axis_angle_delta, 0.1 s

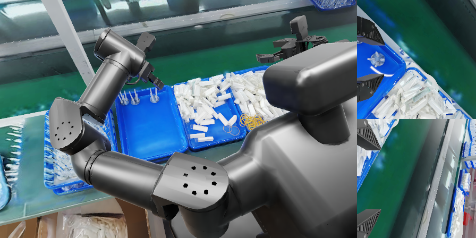R 477 -354 150, 77 20 -61, 26 -97 1, 108. L 537 131 129, 18 -32 -93, -87 -50 0, 59. Camera -53 309 885, 45 -22 -86, -44 -90 0

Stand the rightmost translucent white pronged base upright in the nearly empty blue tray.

left position: 0.1 0.2 -0.1; rotation: 0.66 0.45 0.61 0.3; gripper: 5.7
